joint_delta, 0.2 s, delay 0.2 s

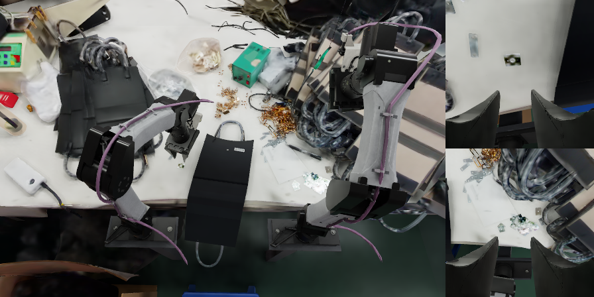R joints -10 85 109 -86 -5 -9, 278 -303 314, 47 0 -88, 0 -100 0, 36. L joints -25 95 64 -56 -1 -5, 239 154 73, 6 0 -100, -34 -94 -2, 35. Camera -163 -8 913, 46 2 -89, 2 -100 -1

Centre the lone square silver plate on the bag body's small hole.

R500500500500500500499 L534522434573515434501
